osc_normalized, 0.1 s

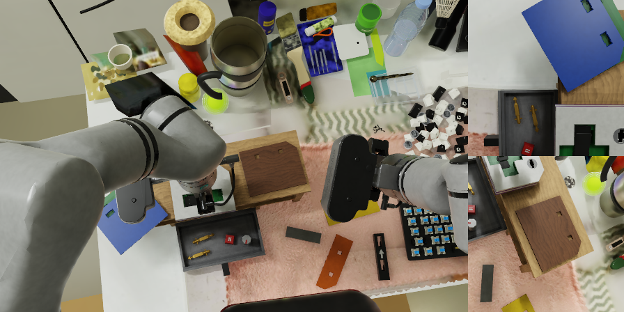R 294 -180 231, 34 6 -94, 90 -30 31, 33. L 302 58 156, 1 -4 -100, 100 6 0, 21. Camera 126 36 989, 27 -4 -96, -14 -99 0

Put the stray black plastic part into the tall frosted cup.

[0.000, 0.000, 0.000, 0.000, 0.000, 0.000, -0.01, -0.001, 0.019, -0.050, 0.026, -0.003, 0.000, 0.31]
